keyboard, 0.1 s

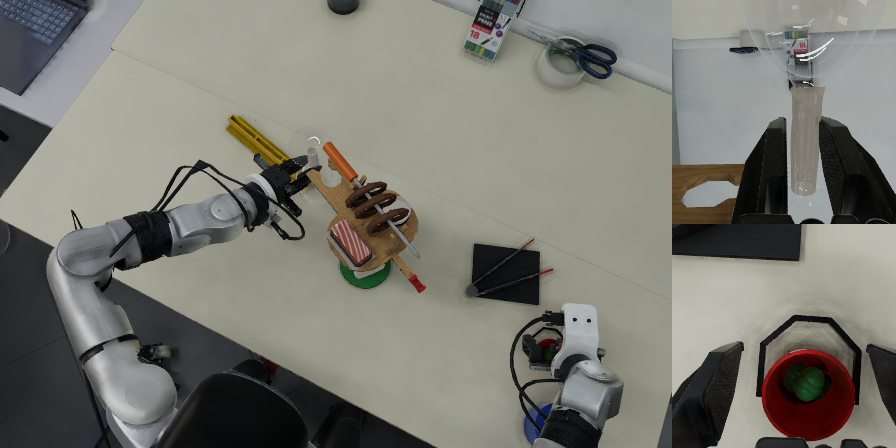R 345 900 104, 3 88 47, 100 1 -9, 73. L -40 785 366, 70 31 64, -68 3 73, 16. Camera 940, 0 95 32, 100 0 0

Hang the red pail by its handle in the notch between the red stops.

R> x1 L> x16
